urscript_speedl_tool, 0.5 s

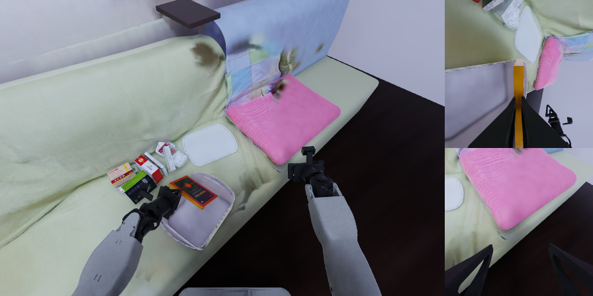R 336 718 445, 7 60 80, 99 -13 1, 89. L -158 698 308, 35 61 71, 35 -79 50, 8. Base. Camera 888, 0 80 59, 100 -1 0

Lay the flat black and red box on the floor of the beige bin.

speedl(in_tool([0.000, 0.000, 0.000, 0.00, 0.00, 0.00]), a=5) # right
rq_move(3) # right
speedl(in_tool([-0.075, 0.031, 0.009, 0.15, 0.03, 0.00]), a=5) # left
rq_move(255) # left
set_base([0.000, 0.000, 0.000])
